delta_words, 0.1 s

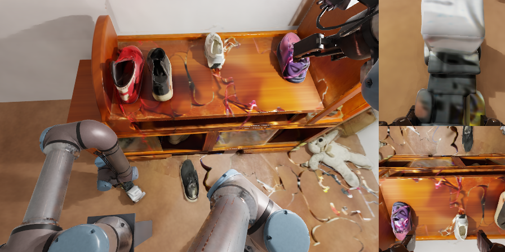R 294 339 332, -3 88 48, -100 -1 -5, 87. L -407 1395 207, 22 95 -22, -69 0 -72, 78. Camera 1420, 2 91 41, 100 -2 0

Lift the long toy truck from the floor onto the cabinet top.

L left 1 up 5 away 2 tipaway 0 close 40
